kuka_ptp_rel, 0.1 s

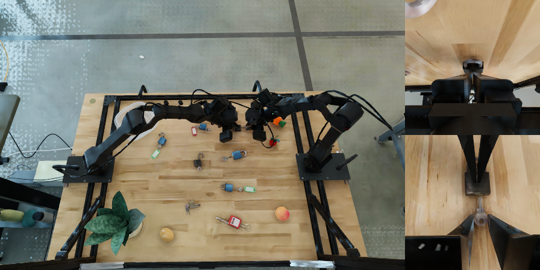R joints -50 97 39 -10 -22 -43, 200 -206 13, 2 50 -86, 100 -4 0, 16. L joints 30 146 106 -3 19 17, 198 -149 23, -2 -78 -63, 100 -4 1, 0. Camera -312 10 1037, 42 0 -91, -1 -100 -1

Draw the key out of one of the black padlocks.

R: PTP_REL {A1 -0.24, A2 -0.10, A3 -0.06, A4 -0.14, A5 -0.08, A6 -0.22}
R: GRIP(4.7)
